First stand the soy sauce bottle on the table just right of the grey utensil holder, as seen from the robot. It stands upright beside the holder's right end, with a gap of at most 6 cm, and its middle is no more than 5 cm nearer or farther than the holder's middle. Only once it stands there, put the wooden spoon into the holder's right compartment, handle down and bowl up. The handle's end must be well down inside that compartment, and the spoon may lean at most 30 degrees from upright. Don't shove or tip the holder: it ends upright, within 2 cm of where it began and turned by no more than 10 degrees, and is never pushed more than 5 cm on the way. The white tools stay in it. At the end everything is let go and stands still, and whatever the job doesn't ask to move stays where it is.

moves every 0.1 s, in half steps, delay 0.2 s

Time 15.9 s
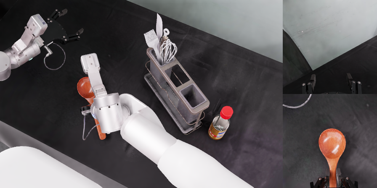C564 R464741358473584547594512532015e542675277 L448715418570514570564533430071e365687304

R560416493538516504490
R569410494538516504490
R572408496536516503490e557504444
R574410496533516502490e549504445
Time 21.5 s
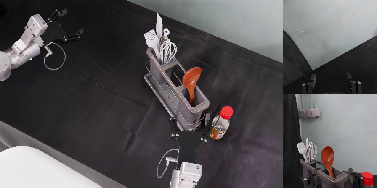C564 R531702336516475595599502484069e572687221 L448715418570514570564533430071e365687304

hold
hold
hold
hold
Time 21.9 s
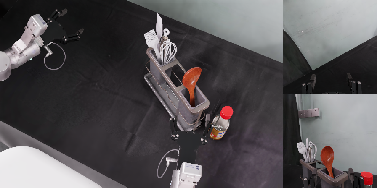C564 R531703336516475596599502484069e572687221 L448715418570514570564533430071e365687304

hold
hold
hold
hold
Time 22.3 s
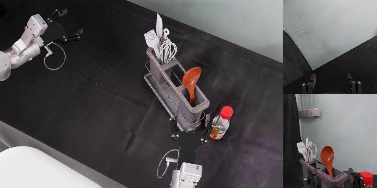C564 R532703336516475596599502484069e572687221 L448715418570514570564533430071e365687304

hold
hold
hold
hold
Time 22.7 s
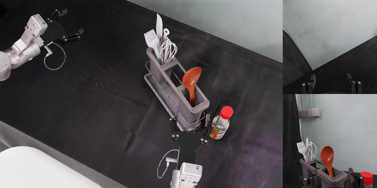C564 R532703336516475596599502484069e572687221 L448715418570514570564533430071e365687304

done
